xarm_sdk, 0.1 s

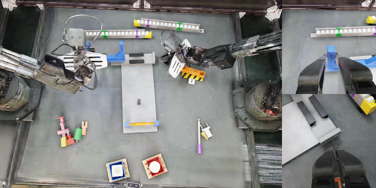R 173 -88 29, 31 67 -67, 91 -41 1, 0. L 151 179 130, 82 6 -58, 7 -100 1, 14. Camera -209 -11 784, 29 0 -96, 3 -100 1
right.set_servo_cartesian([173.4, -88.1, 28.7, 179.0, -47.7, 66.8])
right.set_gripper_position(0)
left.set_servo_cartesian([151.2, 179.1, 129.7, 179.1, -54.8, 5.0])
left.set_gripper_position(161)

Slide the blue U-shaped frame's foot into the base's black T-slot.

right.set_servo_cartesian([173.4, -87.8, 30.4, 179.1, -48.2, 66.5])
left.set_servo_cartesian([152.6, 177.9, 117.9, 181.3, -58.7, 3.6])
left.set_gripper_position(0)
